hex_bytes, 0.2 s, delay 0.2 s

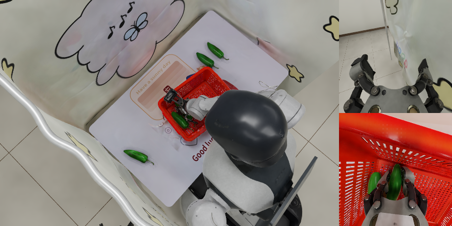R 47 1584 467, -40 87 29, 58 0 81, 29. L -203 1266 -62, -45 27 85, 89 -1 47, 121. Camera 1608, 0 97 26, 100 0 0

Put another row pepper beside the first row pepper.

8947DE6B18147F57DCCD6800800800800800800000
